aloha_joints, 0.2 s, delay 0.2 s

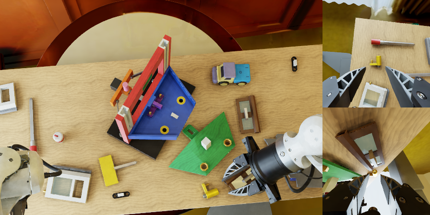R joints -89 -49 55 -73 172 20 -65, 201 -150 110, -21 67 -71, -97 -22 8, 28. L joints 92 -42 -52 -98 -126 -39 66, 252 312 120, 8 26 -96, 100 2 9, 49. Camera 110 14 1064, 29 -4 -96, -12 -99 0
[1.612, -0.731, -0.902, -1.707, -2.196, -0.687, 1.160, 0.62, -1.551, -0.857, 0.957, -1.272, 3.004, 0.341, -1.141, 0.35]

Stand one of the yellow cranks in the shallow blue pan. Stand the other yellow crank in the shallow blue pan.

[1.604, -0.779, -0.903, -1.599, -2.205, -0.637, 1.092, 0.63, -1.581, -0.978, 1.047, -1.215, 2.886, 0.370, -1.174, 0.35]
